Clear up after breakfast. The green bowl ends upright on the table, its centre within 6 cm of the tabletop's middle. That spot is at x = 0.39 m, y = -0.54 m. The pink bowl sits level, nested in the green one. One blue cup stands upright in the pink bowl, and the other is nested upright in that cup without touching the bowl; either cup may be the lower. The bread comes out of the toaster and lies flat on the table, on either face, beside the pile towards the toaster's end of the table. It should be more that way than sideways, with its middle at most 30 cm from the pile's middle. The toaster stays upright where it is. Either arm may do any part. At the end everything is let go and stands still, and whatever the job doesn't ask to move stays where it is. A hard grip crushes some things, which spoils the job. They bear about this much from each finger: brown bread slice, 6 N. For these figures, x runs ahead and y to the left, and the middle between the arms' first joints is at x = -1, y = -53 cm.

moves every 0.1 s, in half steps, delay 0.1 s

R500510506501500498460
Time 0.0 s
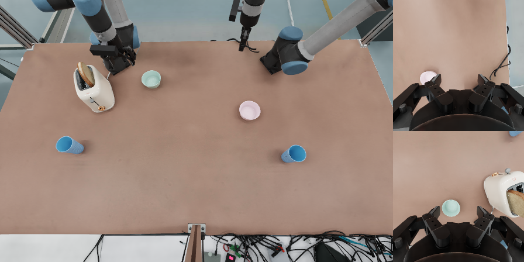C570 R414662387499600501400499504085 L552661416502600501525499597085

R498520510500500496460
R496562533500498489460
R492602553500496483490
R490644575501496477462
R486672591500494472477
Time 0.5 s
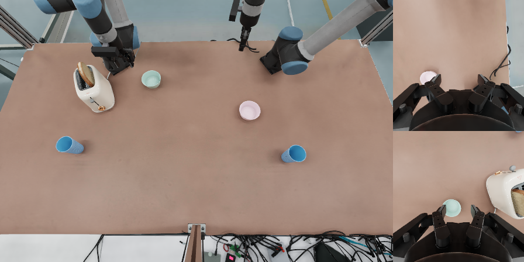C570 R413668390502600500400502503051 L552661416502600501525499597085

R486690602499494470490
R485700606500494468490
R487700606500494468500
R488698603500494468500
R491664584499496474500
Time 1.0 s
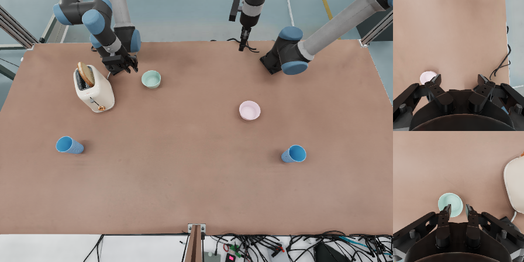C570 R411695405518598500402518500035 L552661416502600501525499597085

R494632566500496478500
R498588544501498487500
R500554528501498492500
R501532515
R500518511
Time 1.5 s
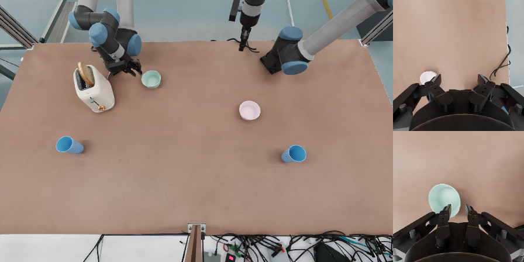C570 R410712413527596500404527498035 L552661416502600501525499597085

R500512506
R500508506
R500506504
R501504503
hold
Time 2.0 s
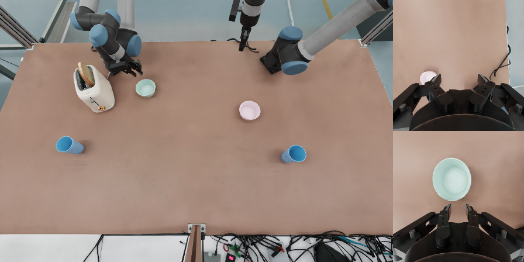C570 R410714414528596500404528498035 L552661416502600501525499597085

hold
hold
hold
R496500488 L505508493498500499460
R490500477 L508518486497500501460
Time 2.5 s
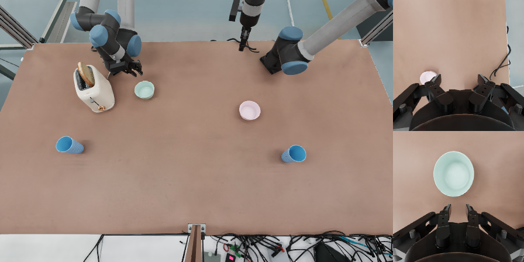C570 R410714415528596501404528498035 L552661416502600501525499597085

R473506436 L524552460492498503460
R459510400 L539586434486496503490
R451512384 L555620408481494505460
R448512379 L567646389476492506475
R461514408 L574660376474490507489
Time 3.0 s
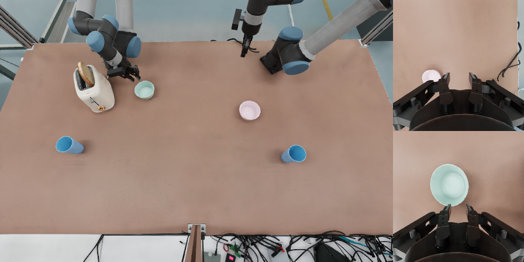C570 R406716405529596501404529498035 L556670409500600496524504597045

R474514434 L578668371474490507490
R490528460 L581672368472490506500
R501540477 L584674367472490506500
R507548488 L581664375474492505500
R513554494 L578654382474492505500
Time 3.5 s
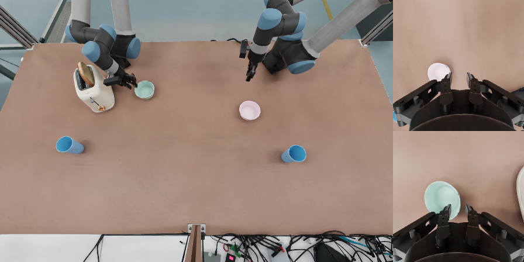C570 R403720395529596501404529498035 L567697388496598481518520596035

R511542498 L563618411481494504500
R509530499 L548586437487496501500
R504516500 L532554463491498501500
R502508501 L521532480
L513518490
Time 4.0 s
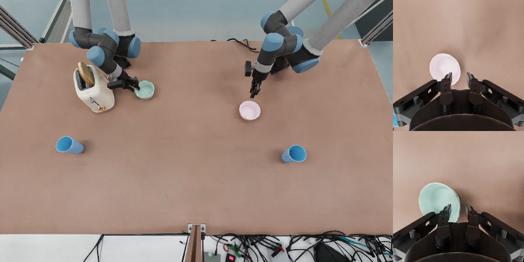C570 R404725395528596501404528498035 L574711377495596473515528595035

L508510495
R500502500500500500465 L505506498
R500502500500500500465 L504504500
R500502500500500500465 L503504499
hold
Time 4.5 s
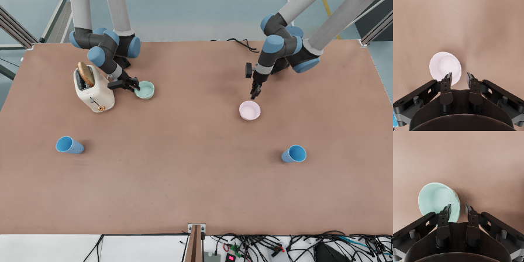C570 R404726395528596501404528498029 L575713376495596472515529595035

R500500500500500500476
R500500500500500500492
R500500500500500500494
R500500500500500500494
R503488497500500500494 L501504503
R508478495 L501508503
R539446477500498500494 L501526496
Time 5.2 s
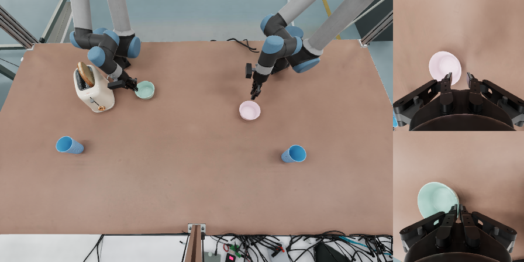C570 R405726395528596501404528498005 L576713376496596472515529595035

R571418457500496500494 L499542491
R615418431500494500494 L497558486
R649424410498492499494 L496568481
R675448397498490499494 L498560484
R690468387498488499494 L499550487
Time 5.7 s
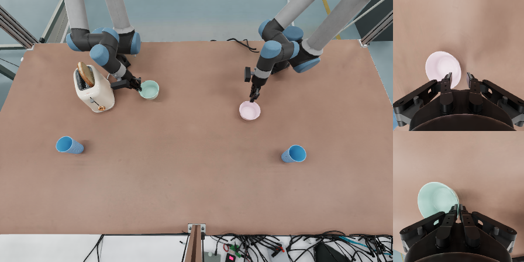C570 R416716388528596502404528496005 L575720374496596472515529595035

R700482383498488499494 L499534491
R703492380500488500494 L500520496
R705496380500488500494 L499510497
R705500380500488500494 L500506500
R703500380498488499494 L500504500500500500465
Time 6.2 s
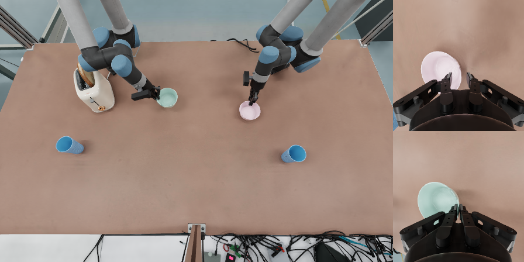C570 R445713371528596504405528490005 L575724373496596472515529595035

R701500381498488499494 L500502500500500500465
R678502395498490499494 L500502500500500500465
R653506409498492499494
R609522435500494500494 L500500500500500500475
R571540457 L500500500500500500490
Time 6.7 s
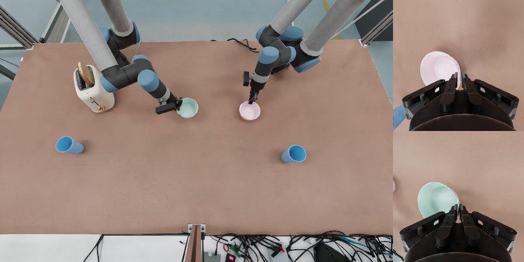C570 R473713355528596505405529485005 L575725373496596472515529595008

R540558475 L500500500500500500495
R520572486 L500500500500500500495
R510564491 L500500500500500500495
R507554494
R503536497
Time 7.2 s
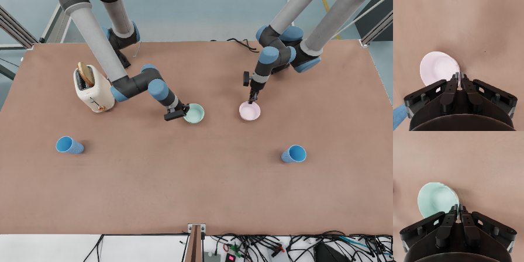C570 R480722351528596505406529483005 L575725373495596472515529595005

R501522498
R500512500
R500506500
R500504500500500500529
R500502500500500500529
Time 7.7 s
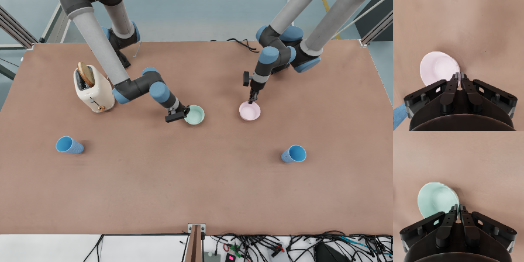C570 R480725350528596505406529483005 L575725373495596472515529595005

R500502500500500500529
R500500500500500500529
R500500500500500500520
R500498500500500500505
hold
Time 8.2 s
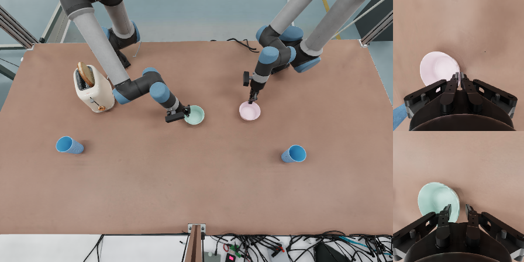C570 R480726350528596505406529483034 L575725373495596472515529595005

hold
R498488499 L497488501
R496478499 L496478500
R484438496 L467442498
R475398492 L436410494
R433362480497498501500 L384402489
R395338468 L341404485
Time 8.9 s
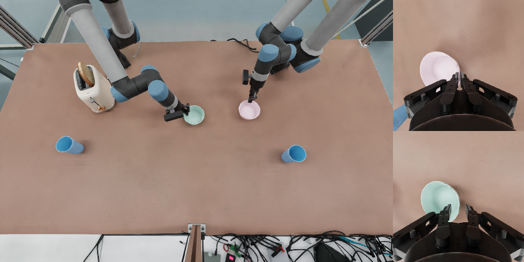C570 R478720351528596506406528483035 L572720373496596472515528595005

R348356454497496503500 L307424483
R314382443498494506500 L286442481
R293420437498492506500 L275458481
R283452435498492506500 L269468481
R277474435498492506500 L281476484
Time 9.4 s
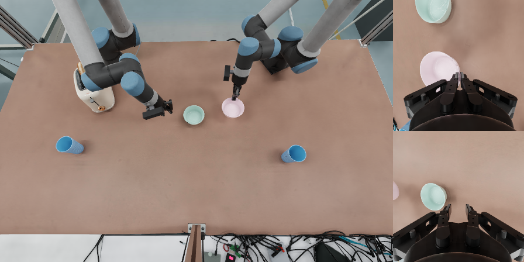C570 R456702344526596506405526481035 L545709370496596472515528595005

R276486436498492506500 L296480485
R274492436498492506500 L344486489
R274494436498492506500 L387488493
R274496436497492507500 L431492497
R274496436497492507500 L460494497
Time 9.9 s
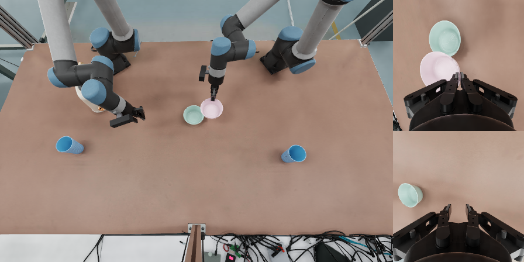C570 R423699333522597506406523477035 L518707368496596472515528595005

R273496438497492507500 L478496500
R274496436498492506500 L487496499
R274494436498492506500 L491498501
R275496434498492506500 L494498500
R273496433498492506500 L496498500
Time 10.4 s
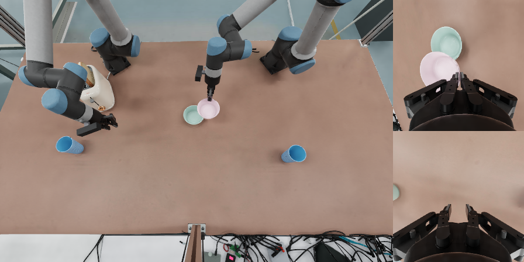C570 R389699324519598506406520472035 L515706367496596472515529595005

R273496433497494507500
R273498433497494507500
R273498433497494507500
R273498433497492507500
R273498433498492506500
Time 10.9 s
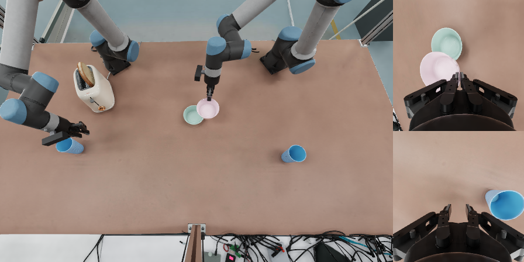C570 R353699313515599505406516468035 L514706367496596472515529595005

R286498438498492506500
R299498443498492506500
R345498457499494504500
R386498468
R428498481
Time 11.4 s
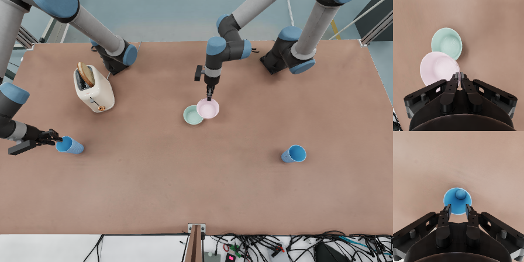C570 R324699304512599505407513464035 L514706367496596472515529595005

R459498489
R477498493
R486498497
R492498499
R494498500
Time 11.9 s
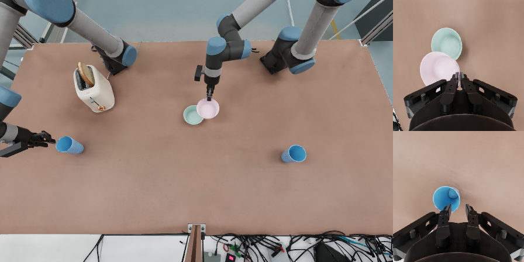C570 R320699303512599505408513464035 L514706367496596472515529595005

R494498498
R496498499
hold
hold
hold
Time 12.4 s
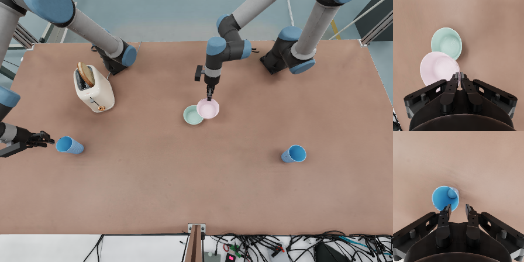C570 R319699303512599504408513464035 L514706368496596472515529595005

hold
R506506496 L487498499
R509510488 L475500499
R511528489 L432500497
R513544490 L394500495
R514558492 L384502496
R514570497 L386504496499500502495
R513562499 L415526497
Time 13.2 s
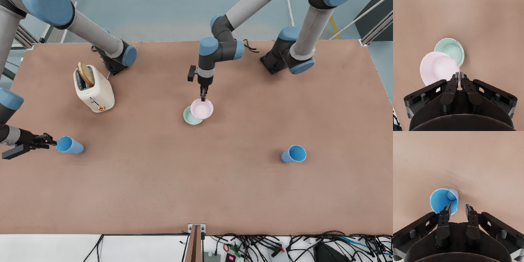C570 R320703302512599504408512464035 L504706367495596472515529595005

R513550501 L442544499
R510534502 L468570500
R508522501 L480588501
R507512503 L489582500
R506508502 L495572502
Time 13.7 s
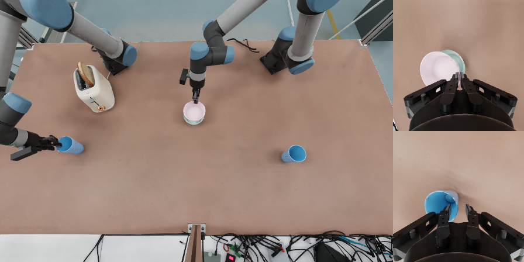C570 R320710301512599504408512464035 L496713366494596471515529595005

R506506502500500500465 L497550501
R506506500500500500465 L499532502
R506506500500500500465 L499520502
R506504500 L499512502
R504502501500500500477 L499510502499500497530
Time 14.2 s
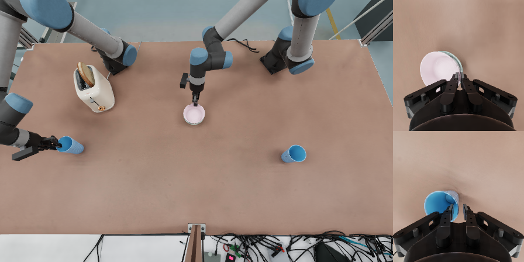C570 R321711302511599504408512464008 L496719366494596471515529595005

R502500501500500500492 L499508502499500497530
R500500500500500500494 L499506502499500497530
R500500500500500500494 L499502502500500500530
R500500500500500500494 L498500499500500500522
L498498499500500500507
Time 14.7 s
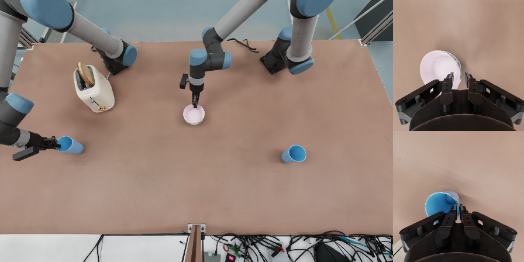C570 R321711302511599504407512464006 L496721367495596471515529594032

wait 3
R501488503 L499488502
R504476501 L500478504
R532442510500494500494 L506438511
R561410515500490500494 L511400517
R610402526500482500494 L543376504502498501500
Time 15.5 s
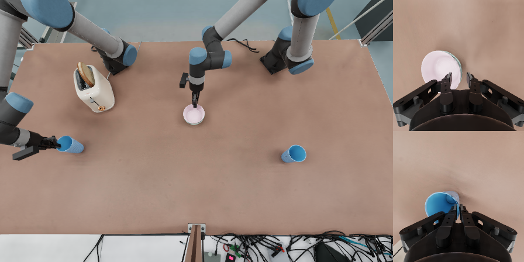C570 R323709302512599505408512464006 L496718367496596471515529594035

R652402535500474500494 L577364489504496501500
R682424545500470500494 L619390458504494501500
R703444551500466500494 L655420432506492500500
R713460555500464500494 L680452411506492500500
R718470557499462502494 L694474399509492499500
